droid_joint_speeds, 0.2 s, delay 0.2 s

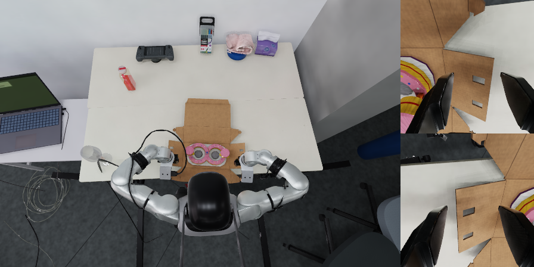R joints -57 -87 58 -28 -18 -39 71, 183 -179 64, 0 0 -100, 9 100 0, 53. L joints -84 77 -85 -16 20 -48 -61, 210 159 62, -1 0 -100, 9 100 0, 52. Camera 34 27 1016, 31 -1 -95, -4 -100 0

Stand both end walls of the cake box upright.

[0.05, 0.17, 0.06, -0.01, -0.13, 0.15, 0.02, 0.36, 0.07, -0.13, -0.03, -0.03, 0.07, 0.17, -0.01, 0.36]
